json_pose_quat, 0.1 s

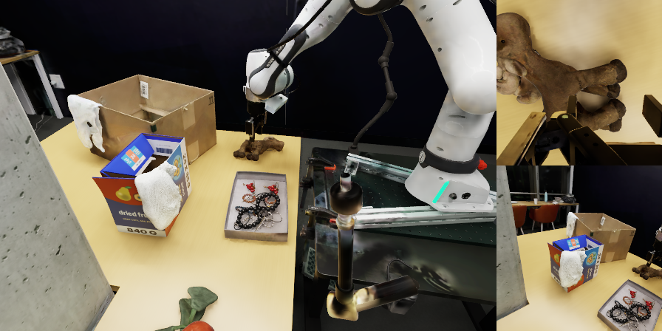R 588 -269 112, 1 0 -100, 26 96 1, 68. Camera 404 752 683, 17 -80 -57, -98 -21 0
{"arm": {"position": [0.588, -0.269, 0.112], "rotation": [0.005, 0.134, 0.991, 0.002], "gripper": 0.068}}

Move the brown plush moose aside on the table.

{"arm": {"position": [0.601, -0.313, 0.100], "rotation": [-0.001, 0.123, 0.992, 0.001]}}
